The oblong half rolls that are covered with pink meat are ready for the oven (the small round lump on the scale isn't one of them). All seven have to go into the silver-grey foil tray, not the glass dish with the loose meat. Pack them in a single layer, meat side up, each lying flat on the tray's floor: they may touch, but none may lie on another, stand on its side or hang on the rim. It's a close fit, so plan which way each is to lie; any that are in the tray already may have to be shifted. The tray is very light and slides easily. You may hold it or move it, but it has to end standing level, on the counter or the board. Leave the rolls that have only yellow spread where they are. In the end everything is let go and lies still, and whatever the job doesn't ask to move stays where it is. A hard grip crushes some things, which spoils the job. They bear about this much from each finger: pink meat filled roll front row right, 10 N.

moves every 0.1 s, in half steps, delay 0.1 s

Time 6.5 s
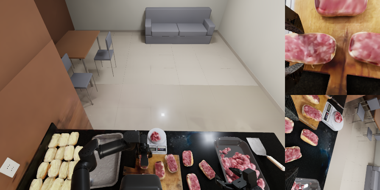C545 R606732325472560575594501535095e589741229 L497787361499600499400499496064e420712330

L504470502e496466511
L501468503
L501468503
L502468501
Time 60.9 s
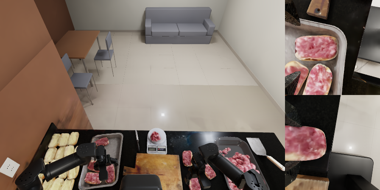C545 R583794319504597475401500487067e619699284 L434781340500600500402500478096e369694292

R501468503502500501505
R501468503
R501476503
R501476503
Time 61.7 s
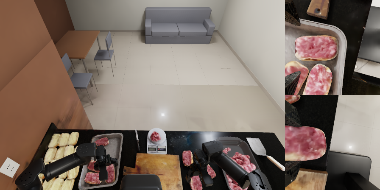C545 R583783319503597475401500487067e620695283 L434781340500600500402500478096e369694292

R501476503
R501488503
R501496503
hold
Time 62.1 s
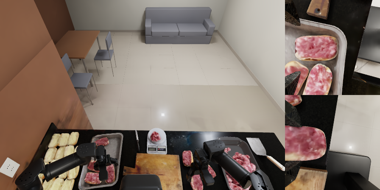C545 R583780320504597475401500487066e621694282 L434781340500600500402500478096e369694292

hold
R493498505e497502505
R471502516501504503500e493506517
R439508533500510504500e485512535
R411512547501514507500e476518553
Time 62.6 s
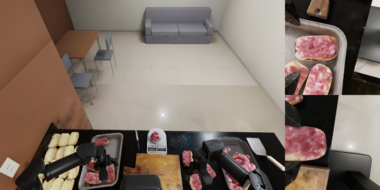C545 R578781323501597475400499491066e619696286 L434781340500600500402500478096e369694292

R389512558500514509500e465522565
R372510560498516508500e457522575
R359510562499518506500e447518580
R356506560500518504500e440514581
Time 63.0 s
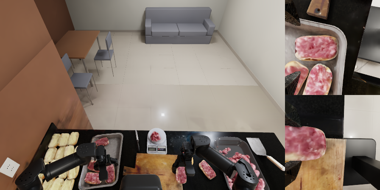C545 R553784334493596474400495506066e611699299 L434781340500600500402500478096e369694292

R357504554499518502500e431510581
R361502545498518499500e427504576
R372502539500516496500e425498571
R384500533501514494500e427494563
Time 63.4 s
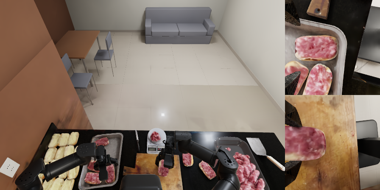C545 R529785343490596474402496520066e599701312 L434781340500600500402500478096e369694292

R402500524501512494500e433492552
R421500519503510495500e442492539
R443500512502506496500e457492529
R465498506501502498500e473494517
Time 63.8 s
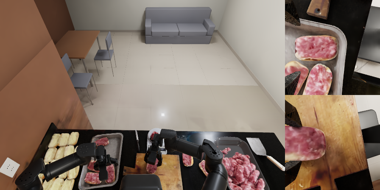C545 R512786348492597475404500529066e587700321 L434781340500600500402500478096e369694292

R485498506e489496508
R495498504
R498498504
R496498503
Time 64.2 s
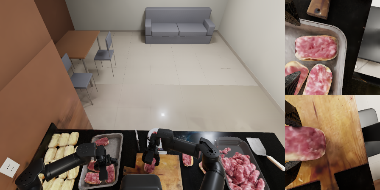C545 R509785348493597476404500529066e584699323 L434781340500600500402500478096e369694292

R496498503
R497498501
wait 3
R498506499
R498512499
R501518498
R501522498
R501516498
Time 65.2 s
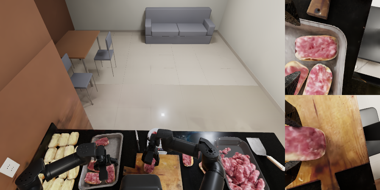C545 R508787349492597476404500530066e584700323 L434781340500600500402500478096e369694292

R501512498
R501512498
R501510498500500500514
R501506498500500500512
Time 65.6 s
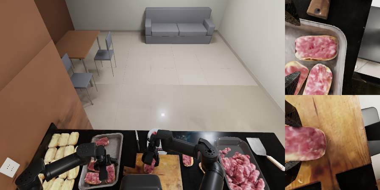C545 R508789349492597476404500530067e583701323 L434781340500600500402500478096e369694292

R501500498501500498510
R501496498
R503484499
R502476501
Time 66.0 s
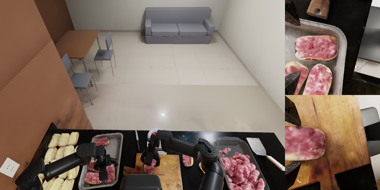C545 R508788348493597476404500529078e584700323 L434781340500600500402500478096e369694292

R503470504
R504474502
R504480502500500500507
R504484502500500500507
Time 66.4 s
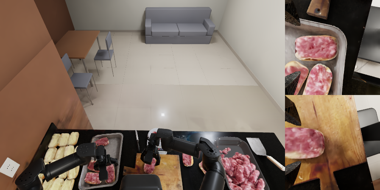C545 R508783348493597476404500529079e584698323 L434781340500600500402500478096e369694292

R504490502500500500505
R502496501
hold
hold
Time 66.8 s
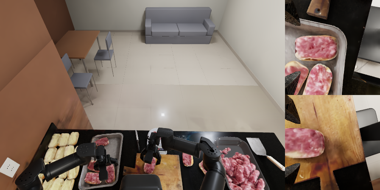C545 R508782348493597476404500529085e585697323 L434781340500600500402500478096e369694292

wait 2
R510504510503500499500e506496497
R538510534512498500500e518488492
R576516566522496501500e535474485
R615516585528494499500e549462477
R650512588528492495500e557456467
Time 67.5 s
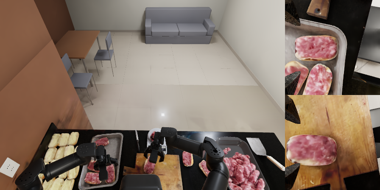C545 R517784357492599487403496525085e590694321 L434781340500600500402500478096e369694292

R675508575524490493500e561454458
R691504551520490493500e563456452
R693500521512492491500e561458447
R684496493505492491500e554466447
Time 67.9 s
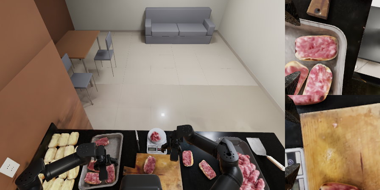C545 R552787369496600502401496514085e601686313 L434781340500600500402500478096e369694292

R659496475499494493500e545474451
R624498469496500495500e534482459
R574498477e521488475
R532498492e508494489
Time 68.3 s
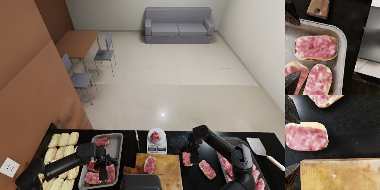C545 R581786364500600501401500511085e609681305 L434781340500600500402500478096e369694292

R510498499
hold
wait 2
L505502503e503502506
L524504511498506499500e512506525
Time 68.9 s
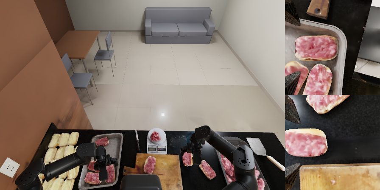C545 R582786363500600501401500511085e610681304 L435781340500600500402500478096e370694295

L550506521498512499500e528510549
L575508529499516497500e544514570
L595508534499520497500e560516583
L614508533498524499500e579516593
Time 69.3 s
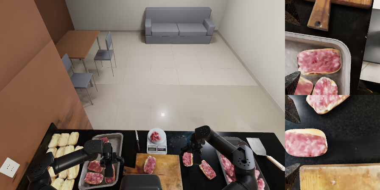C545 R582786363500600501401500511085e610681304 L447782345501600499401501487096e376696304

L629506527498528499500e596512596
L638504518500528500500e608510591
L642500511500528500500e616506579
L640498501500528500500e620502568
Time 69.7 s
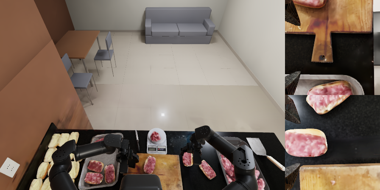C545 R582786363500600501401500511085e610681303 L474783350502600498400502506096e396699322

L629496493502526501500e617498552
L616496483503524504500e609498539
L597496480503520504500e595496527
L573496483502514501500e571496516
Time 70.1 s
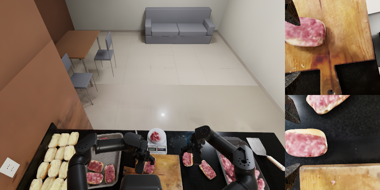C545 R582786363500600501401500511085e610681303 L500782348500600499403501524096e418699333

L540498490502508501500e539496508
L514500496e517498502
hold
hold
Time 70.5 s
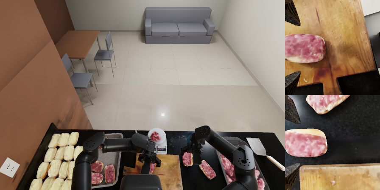C545 R582786363500600501401500511085e610681303 L507781346500600500404500529096e427698335

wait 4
L500512500500500500491
L500524500500500500491
L500532496498500499493
L500522496
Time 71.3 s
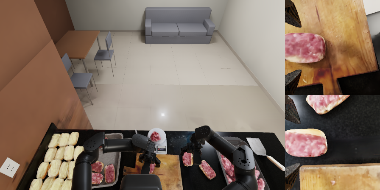C545 R582786363500600501401500511085e610681303 L507784347500600500404500529089e427699335

L499518497
L501520498
L499526497499500502494
L499526497499500502494
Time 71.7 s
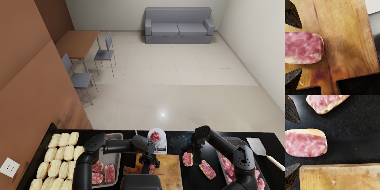C545 R582786363500600501401500511085e610681303 L507788347500600500404500528086e427701334

L502516496500500500495
L502506496500500500479
L501502498500500500481
L501502498500502500485e497514496
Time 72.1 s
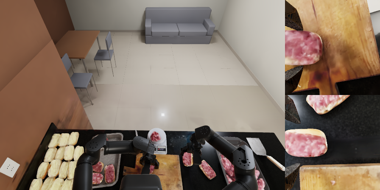C545 R582786363500600501401500511085e610681303 L507791346499600500404500528073e428702334

L501502498500502500494e497514496
L501490498498500499495
L501478498498500499495
L500468500501500498505
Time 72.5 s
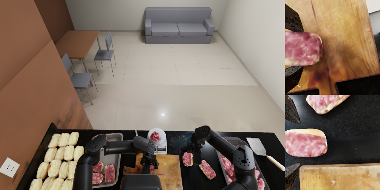C545 R582786363500600501401500511085e610681303 L507790346499600499404500528067e428703334

L503464504
L502464505
L502466505
L502470505
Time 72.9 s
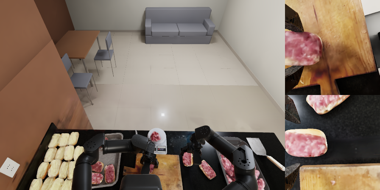C545 R582786363500600501401500511085e610681303 L507784346500600499404500528067e427701334

L503480504
L503490504
L501494503
L501496503
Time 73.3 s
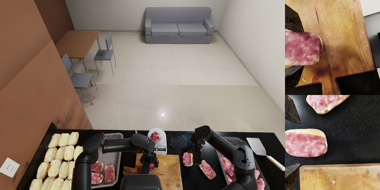C545 R582786363500600501401500511085e610681303 L507782346500600499404500528067e426700334

L501496503
L501496503
hold
hold
hold
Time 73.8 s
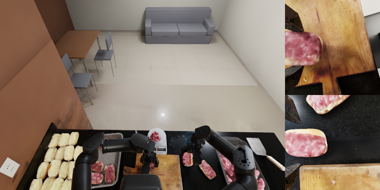C545 R582786363500600501401500511085e610681303 L507781346500600499404500528067e425700334

L490500518502498501500e496498500
L460504560502492501500e480496498
L417506614503482499500e460494494
L367506653504472500500e442492489
L322502660504466502500e433488484
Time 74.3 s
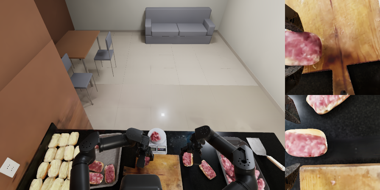C545 R582786363500600501401500511085e610681303 L496782361500600500402500522067e420699333

L289498645502464501500e429488480
L277494613500464500500e433488477
L291490575498468499500e442488477
L330490544498474499500e458490482
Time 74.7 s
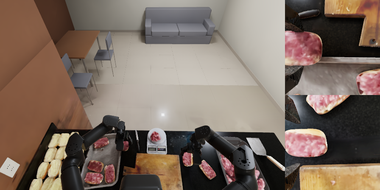C545 R582786363500600501401500511085e610681303 L448782388500600500400500497067e406697329

L395492522498482499500e476494489
L459494508498492499500e493498496
L495496504
hold
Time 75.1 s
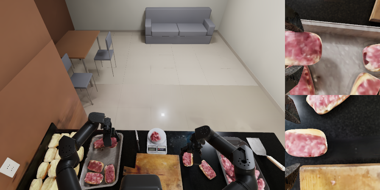C545 R582786363500600501401500511085e610681303 L435781390500600499401500489067e402696327

hold
hold
hold
L502510501
L502520501
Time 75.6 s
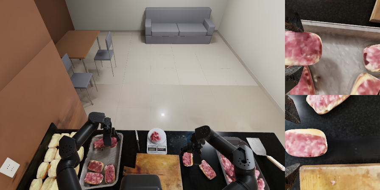C545 R582786363500600501401500511085e610681303 L435782391500600500401500489067e402696327

L499528497
L499530497
L500530500
L500530500
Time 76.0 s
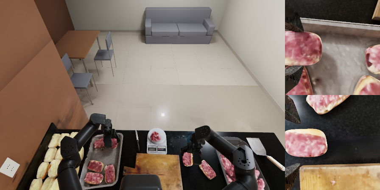C545 R582786363500600501401500511085e610681303 L435787391500600499401500489067e403698327

L499530497
L499530497
L499526497
L499522497
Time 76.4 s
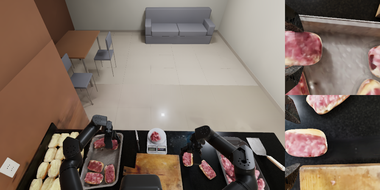C545 R582786363500600501401500511085e610681303 L435793391501600500401501489067e405700328

L498518499
L498516499
L496510498499500502514
L497504496499500502513
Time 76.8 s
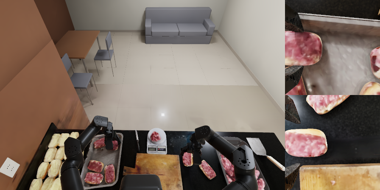C545 R582786363500600501401500511085e610681303 L435795391501600499401500489068e406701328

L499502497500500500510
hold
L496502500
hold
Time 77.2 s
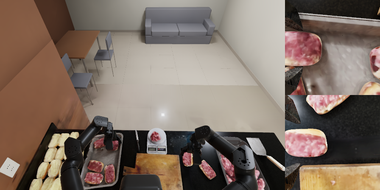C545 R582786363500600501401500511085e610681303 L436795391501600499401500489079e406701328

hold
L498498499
L498496499
L500484500
L502472501
L501468503
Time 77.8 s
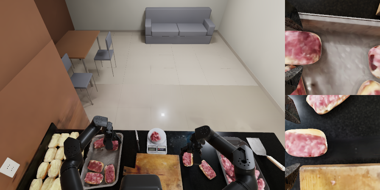C545 R582786363500600501401500511085e610681303 L435794390500600499401500489079e405701328

L501468503
L501474503
L502472505502500501516
L501470503502500501516
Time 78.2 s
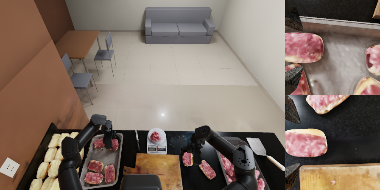C545 R582786363500600501401500511085e610681303 L435788390500600499401500489081e403699327

L501468503501500498512
L501468503501500498506
L501474503
L501486503
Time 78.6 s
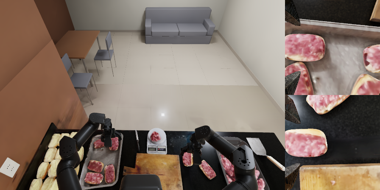C545 R582786363500600501401500511085e610681303 L435783390500600499401500489095e402697327

L501494503
hold
hold
hold
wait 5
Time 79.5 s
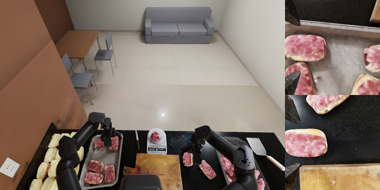C545 R582786363500600501401500511085e610681304 L435781391500600500401500489095e402696327

R499512502
R498524504
R499532502
R498522499498498499500
R499522497498498499495
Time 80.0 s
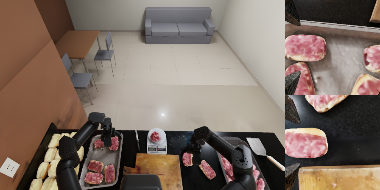C545 R583790364500600501401500511085e609682305 L435781391500600500401500489095e402696327

R496526498500498500495
R497532496500500500493
R497532496498500499495
R497520496498498499482
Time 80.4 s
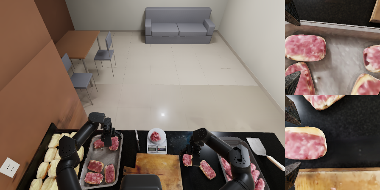C545 R583795364500600501401500511079e608684306 L435781391500600500401500489095e402696327

R496508498500498500483
R498504499500500500487
R498504499500500500494
R496492498499500502495
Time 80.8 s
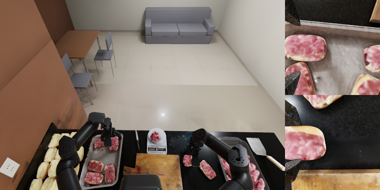C545 R583796364501600501400500510067e608684306 L435781391500600500401500489095e402696327

R496480498499500502495
R498470499500500500505
R500466504
R497470505
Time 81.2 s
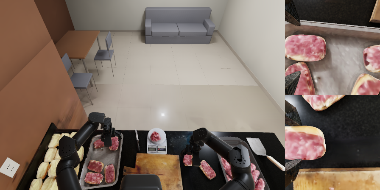C545 R583793363501600500401501510067e609683305 L435781391500600500401500489095e402696327

R497470505
R498470504
R498468504
R498466504
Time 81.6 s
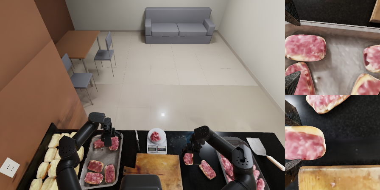C545 R583787364501600501401501510067e609681304 L435781391500600500401500489095e402696327

R498470504
R498482504
R497494501
hold
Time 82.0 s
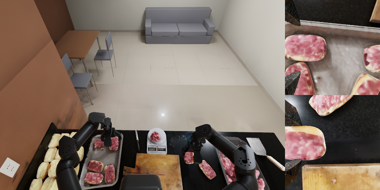C545 R583783364500600501400500510067e610679303 L435781391500600500401500489095e402696327

hold
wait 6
R485502499498494499500e493504508
R441510486494478494500e478514527
R379522466489456492500e456532551
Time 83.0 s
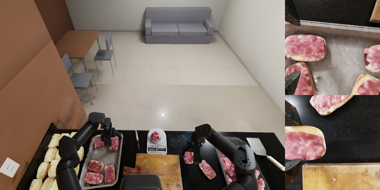C545 R580783364502600501400502507067e608681305 L435781391500600500401500489095e402696327

R323530445486438492500e436554568
R290530429489428496500e421576571
R274524413491424504500e411592563
R276512405496430511500e408598548
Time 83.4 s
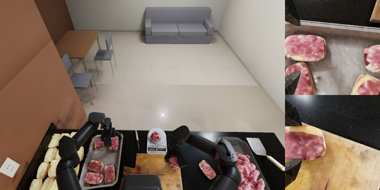C545 R547786354510600497407508464067e597691316 L435781391500600500401500489095e402696327

R300498412500442516500e416594529
R341488425502456517500e431578515
R400490450500474513500e456552506
R455498473498488508500e479524500
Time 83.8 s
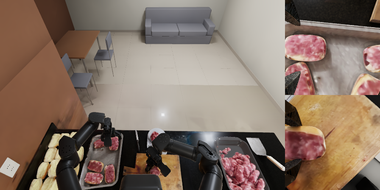C545 R510784339500600501427501432067e582706322 L435781391500600500401500489095e402696327

R489502492
R497502496
R497502496
R498502495
R500502496
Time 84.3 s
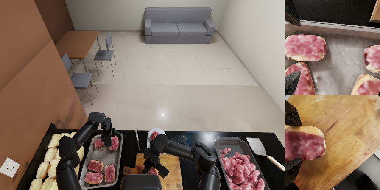C545 R509784339499600501428500431067e580708322 L435781391500600500401500489095e402696327

R499502497
hold
hold
R500514500
R500524500
